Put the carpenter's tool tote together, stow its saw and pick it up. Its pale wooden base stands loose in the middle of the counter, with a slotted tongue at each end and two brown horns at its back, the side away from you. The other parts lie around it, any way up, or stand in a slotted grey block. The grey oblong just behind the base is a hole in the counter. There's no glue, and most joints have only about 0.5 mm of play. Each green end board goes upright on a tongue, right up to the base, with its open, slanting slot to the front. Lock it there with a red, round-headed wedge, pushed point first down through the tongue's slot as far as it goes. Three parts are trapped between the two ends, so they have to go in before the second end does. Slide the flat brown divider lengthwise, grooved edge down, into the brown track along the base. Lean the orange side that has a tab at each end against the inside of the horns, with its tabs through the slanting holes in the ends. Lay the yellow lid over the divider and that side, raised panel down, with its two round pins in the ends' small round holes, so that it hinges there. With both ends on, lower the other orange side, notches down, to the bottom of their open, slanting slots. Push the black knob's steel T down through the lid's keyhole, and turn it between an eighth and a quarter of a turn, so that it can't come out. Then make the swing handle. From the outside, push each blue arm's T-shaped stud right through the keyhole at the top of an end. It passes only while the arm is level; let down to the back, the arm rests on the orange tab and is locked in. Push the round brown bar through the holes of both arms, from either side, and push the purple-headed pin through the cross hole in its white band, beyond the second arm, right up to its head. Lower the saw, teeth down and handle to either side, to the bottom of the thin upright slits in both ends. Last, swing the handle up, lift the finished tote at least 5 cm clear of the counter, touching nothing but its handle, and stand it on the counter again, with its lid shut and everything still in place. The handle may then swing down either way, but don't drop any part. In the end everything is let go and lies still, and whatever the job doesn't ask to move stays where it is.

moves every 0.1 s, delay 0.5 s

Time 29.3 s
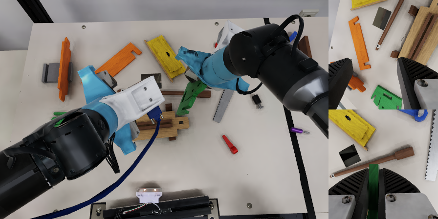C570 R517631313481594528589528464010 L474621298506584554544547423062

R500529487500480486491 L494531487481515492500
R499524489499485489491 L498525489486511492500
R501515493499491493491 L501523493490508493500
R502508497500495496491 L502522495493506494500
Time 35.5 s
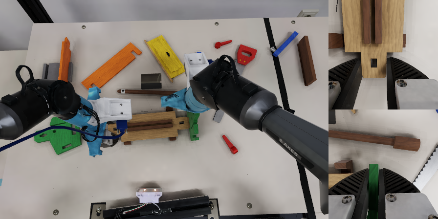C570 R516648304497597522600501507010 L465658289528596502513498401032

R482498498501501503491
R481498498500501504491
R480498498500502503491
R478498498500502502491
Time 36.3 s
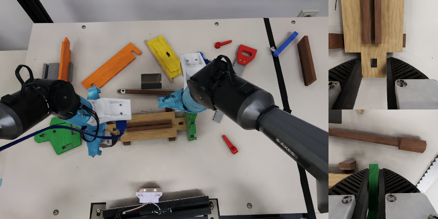C570 R514648304496597522600502510010 L465657289528596502512498401032

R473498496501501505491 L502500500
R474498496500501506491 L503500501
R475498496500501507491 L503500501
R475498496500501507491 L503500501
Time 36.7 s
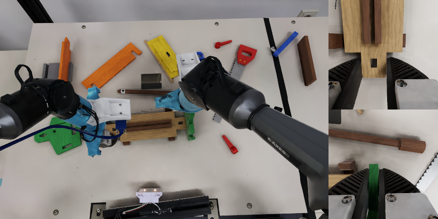C570 R513648304501597523600497509010 L464657289527596501513498401032

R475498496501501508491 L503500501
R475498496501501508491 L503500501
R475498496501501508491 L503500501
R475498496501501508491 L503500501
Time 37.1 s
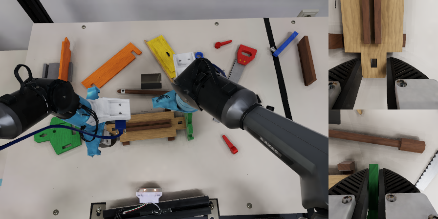C570 R513648304504597523599494509010 L464657289527596501513498401032

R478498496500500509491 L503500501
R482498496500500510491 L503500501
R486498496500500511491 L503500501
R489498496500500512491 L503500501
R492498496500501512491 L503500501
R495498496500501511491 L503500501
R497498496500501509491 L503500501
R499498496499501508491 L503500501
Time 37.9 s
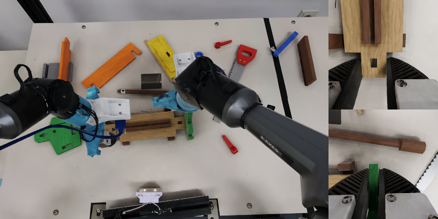C570 R513648304503597523599495509010 L464657289527596501513498401032

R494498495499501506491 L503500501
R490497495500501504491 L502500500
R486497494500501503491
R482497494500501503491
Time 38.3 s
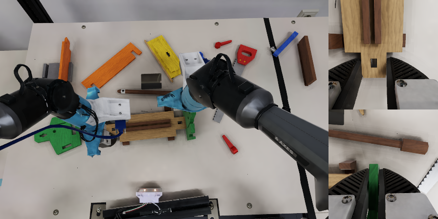C570 R513648304494597522599504510010 L464657289527596501513498401032

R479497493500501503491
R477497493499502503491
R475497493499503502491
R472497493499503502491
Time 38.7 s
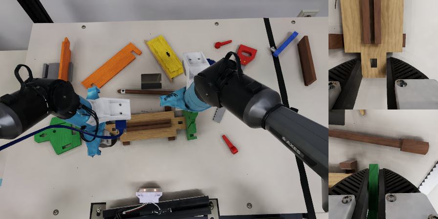C570 R514648304491597522599507510010 L464657289527596501513498401032

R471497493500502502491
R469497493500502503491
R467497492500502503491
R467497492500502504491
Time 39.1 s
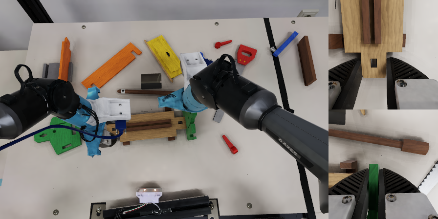C570 R513648304494597523599504511010 L464657289527596501512498401032

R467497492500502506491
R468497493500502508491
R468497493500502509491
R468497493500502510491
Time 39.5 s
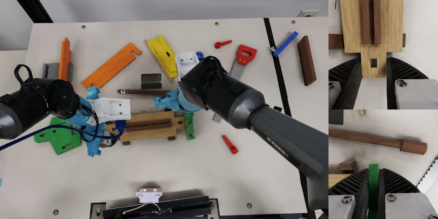C570 R513648304501597523599497510010 L464657289527596501512498401032

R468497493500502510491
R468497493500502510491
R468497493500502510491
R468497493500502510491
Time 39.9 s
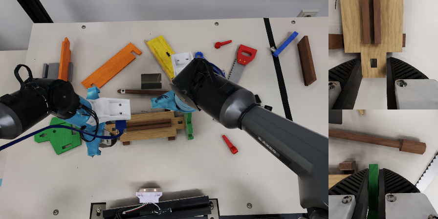C570 R512647304505597523599493510010 L464657289527596501512498401032

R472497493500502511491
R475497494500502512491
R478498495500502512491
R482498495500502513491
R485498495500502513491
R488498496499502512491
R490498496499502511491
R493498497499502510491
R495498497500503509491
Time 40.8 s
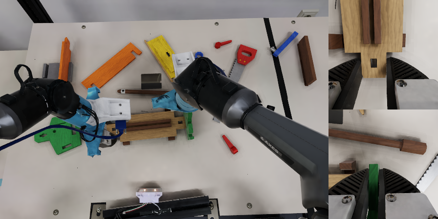C570 R513648304503597523599495511010 L464657289527596501512498401032

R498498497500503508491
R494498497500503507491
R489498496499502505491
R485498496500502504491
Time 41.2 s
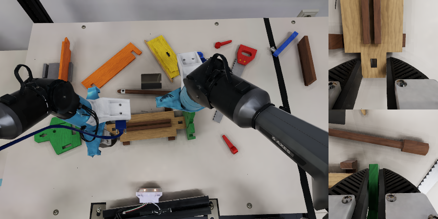C570 R513648304496597522599502512010 L464657289527596501512498401032

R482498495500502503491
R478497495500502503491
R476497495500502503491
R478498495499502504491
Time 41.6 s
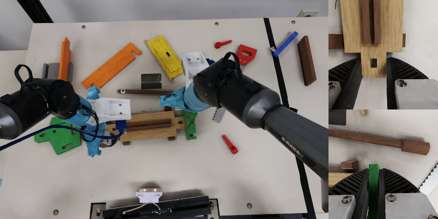C570 R513648304491597522599507511010 L464657289527596502512498401032

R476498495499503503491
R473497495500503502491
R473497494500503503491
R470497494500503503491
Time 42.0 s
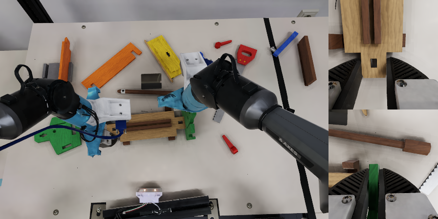C570 R513648304493597523599505511010 L464657289527596502512498401032

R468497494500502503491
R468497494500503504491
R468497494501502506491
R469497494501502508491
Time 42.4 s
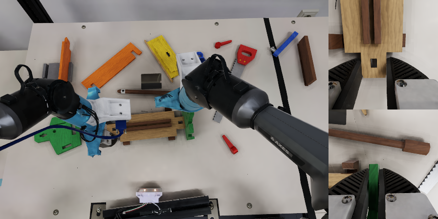C570 R512648304497597523599500511010 L464657289527596502512498401032

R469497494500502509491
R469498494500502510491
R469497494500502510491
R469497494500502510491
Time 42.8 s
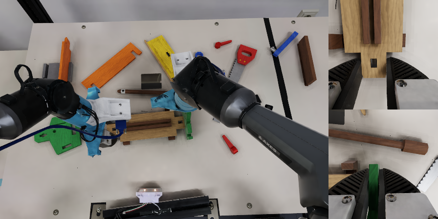C570 R512647304504597523599494511010 L464657289527596502513498401032

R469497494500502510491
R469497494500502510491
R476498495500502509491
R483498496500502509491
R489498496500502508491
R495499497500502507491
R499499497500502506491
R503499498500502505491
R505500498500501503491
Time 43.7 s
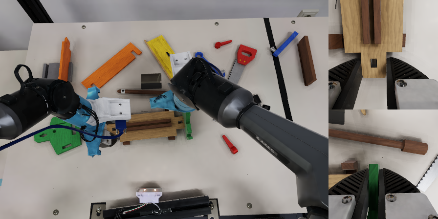C570 R512647304504597523599493511010 L464657289527596502513498401032

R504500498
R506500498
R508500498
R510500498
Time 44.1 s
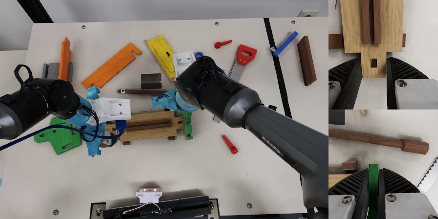C570 R512647304501597523599497510010 L464657289527596502513498401032

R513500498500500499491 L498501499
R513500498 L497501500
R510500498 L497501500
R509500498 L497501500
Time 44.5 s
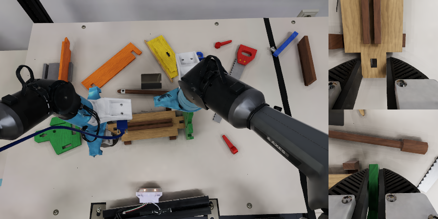C570 R512647304499597523600499509010 L465657289528596502513499401032

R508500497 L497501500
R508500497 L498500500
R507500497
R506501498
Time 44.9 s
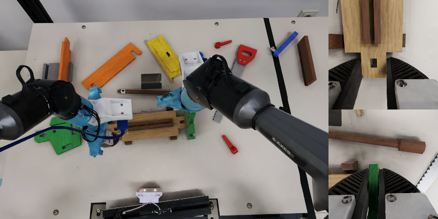C570 R514647304498597523600500508010 L466657289528596502513499401032

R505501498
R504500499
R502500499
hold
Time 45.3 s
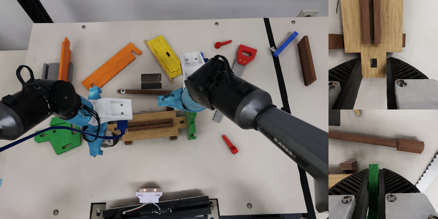C570 R514647304498597523600500508010 L466657289528596502512499401032

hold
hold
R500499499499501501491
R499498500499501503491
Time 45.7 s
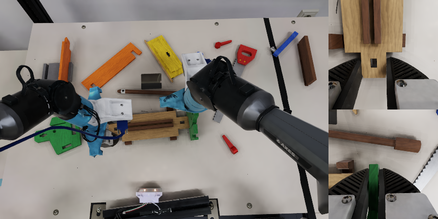C570 R515648304499597523600499509010 L466657289529596502512499401032

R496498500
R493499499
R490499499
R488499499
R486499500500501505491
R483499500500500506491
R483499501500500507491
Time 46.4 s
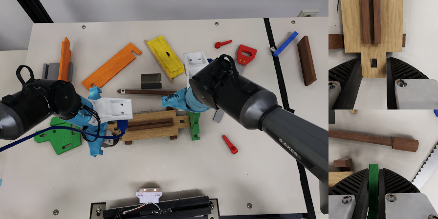C570 R516647304499597522600500509010 L466657289528596502513498401032

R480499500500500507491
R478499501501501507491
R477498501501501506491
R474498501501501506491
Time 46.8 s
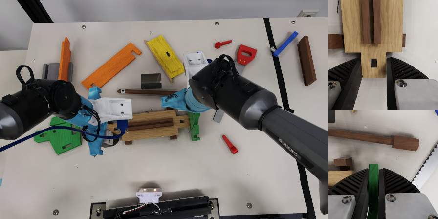C570 R516647304499598522600500508010 L465657289528596502513499401032

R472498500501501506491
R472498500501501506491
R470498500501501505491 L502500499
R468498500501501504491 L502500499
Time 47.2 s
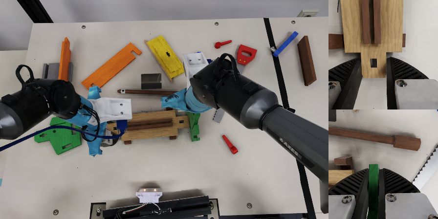C570 R516647303497598521600501509010 L465657290528596503512499401032

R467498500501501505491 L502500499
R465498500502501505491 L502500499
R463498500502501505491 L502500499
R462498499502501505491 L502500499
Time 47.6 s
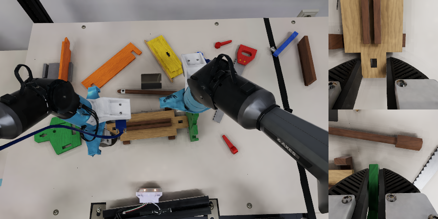C570 R515647303498598521600500509010 L464657290528596502512499401032

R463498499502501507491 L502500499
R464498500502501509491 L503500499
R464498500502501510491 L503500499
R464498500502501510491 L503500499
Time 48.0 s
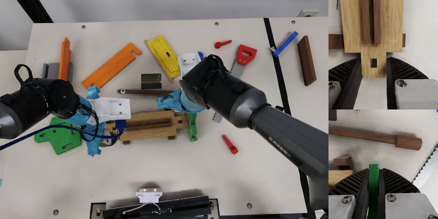C570 R515647303503598521599495509010 L464657290527596502512499401032

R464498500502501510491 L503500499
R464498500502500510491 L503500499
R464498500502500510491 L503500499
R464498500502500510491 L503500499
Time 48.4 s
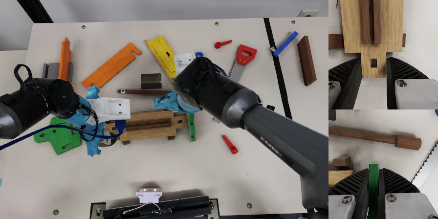C570 R514647303507597521599491509010 L464657290527596502512499401032

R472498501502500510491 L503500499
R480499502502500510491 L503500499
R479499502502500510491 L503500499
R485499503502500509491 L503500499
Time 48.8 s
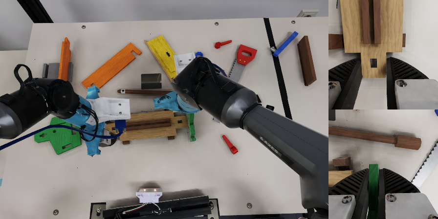C570 R514647303507597521599491509010 L464657290527596502512499401032

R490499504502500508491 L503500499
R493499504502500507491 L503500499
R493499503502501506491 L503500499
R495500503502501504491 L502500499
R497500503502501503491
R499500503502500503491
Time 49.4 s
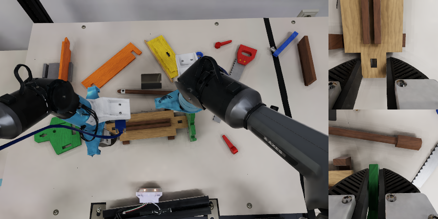C570 R515647303504598521599494509010 L464657290527596502512499401032

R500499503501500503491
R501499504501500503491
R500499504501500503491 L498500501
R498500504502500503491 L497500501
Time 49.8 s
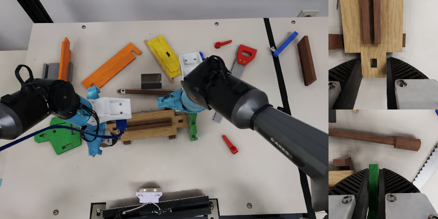C570 R515647303502598522600496508010 L465657289528596502514498401032

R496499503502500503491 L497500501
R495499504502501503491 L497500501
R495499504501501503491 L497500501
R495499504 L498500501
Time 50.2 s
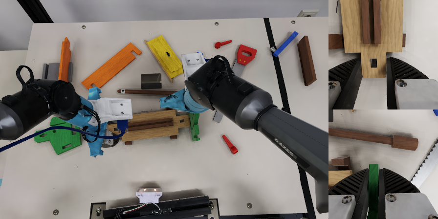C570 R517647303501598522600497509010 L466657289529596502514498401032

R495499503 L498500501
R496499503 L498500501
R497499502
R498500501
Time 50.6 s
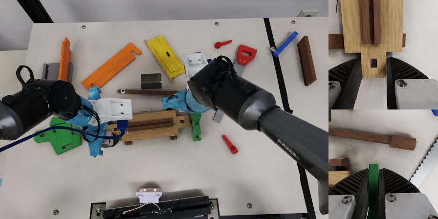C570 R517647303501598522600497509010 L466657289529596502513498401032

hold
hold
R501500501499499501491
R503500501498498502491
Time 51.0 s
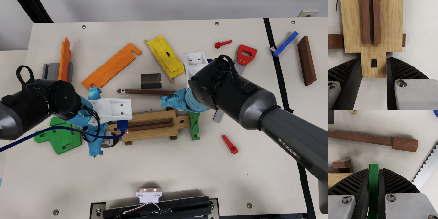C570 R516647304499597523600499508010 L465657289529596502513498401032

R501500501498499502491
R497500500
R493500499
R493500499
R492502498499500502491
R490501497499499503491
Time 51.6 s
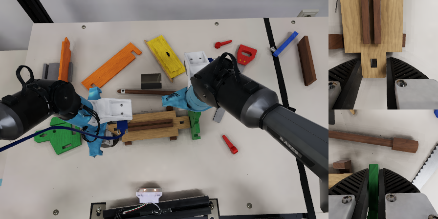C570 R517647304497598522600501509010 L465657289528596502512498401032

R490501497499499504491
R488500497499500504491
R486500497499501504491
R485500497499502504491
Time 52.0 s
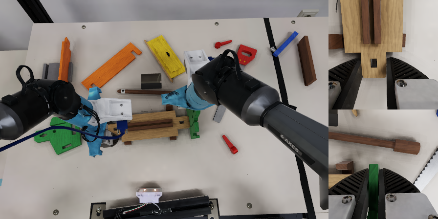C570 R516647305496598522600502509010 L465657289528596502512499401032

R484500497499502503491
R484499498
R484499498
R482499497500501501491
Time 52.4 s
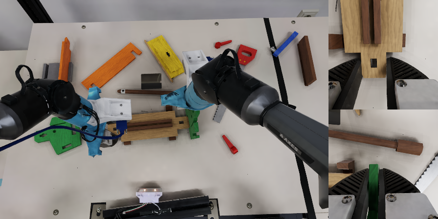C570 R515647305495598521599503511010 L465657289528596502512499401032

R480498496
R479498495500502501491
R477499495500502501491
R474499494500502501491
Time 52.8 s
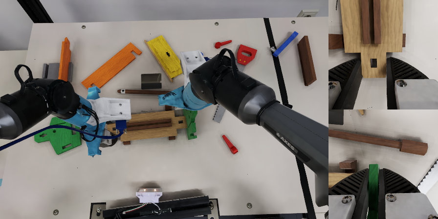C570 R514648305494598520599503511010 L465657289528596502512498401032

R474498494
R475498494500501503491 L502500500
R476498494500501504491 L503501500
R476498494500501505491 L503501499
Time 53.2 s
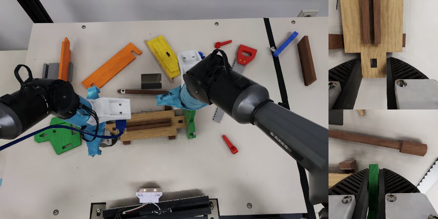C570 R513648305498598521599500511010 L464657289528596502513498401032

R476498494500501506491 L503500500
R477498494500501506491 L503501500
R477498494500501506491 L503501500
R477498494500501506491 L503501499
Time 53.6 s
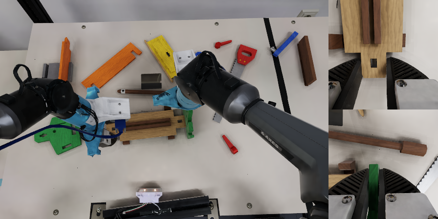C570 R513648305502598521599495511010 L464657289528596502513498401032

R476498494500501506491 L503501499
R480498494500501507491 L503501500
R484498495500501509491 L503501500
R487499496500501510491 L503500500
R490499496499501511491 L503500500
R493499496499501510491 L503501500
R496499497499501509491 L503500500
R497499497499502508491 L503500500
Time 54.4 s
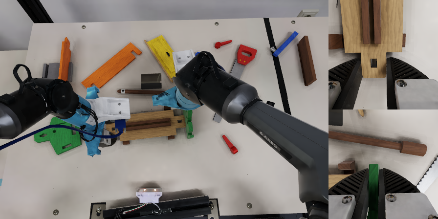C570 R512648305502598521599495511010 L464657289528596502513498401032

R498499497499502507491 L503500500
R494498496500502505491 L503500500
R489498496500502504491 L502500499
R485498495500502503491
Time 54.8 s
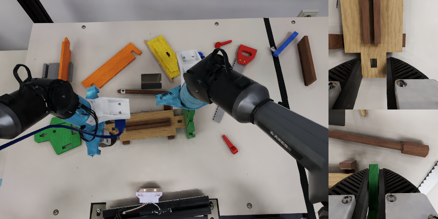C570 R513648305495598521599502512010 L464657289528596502513498401032

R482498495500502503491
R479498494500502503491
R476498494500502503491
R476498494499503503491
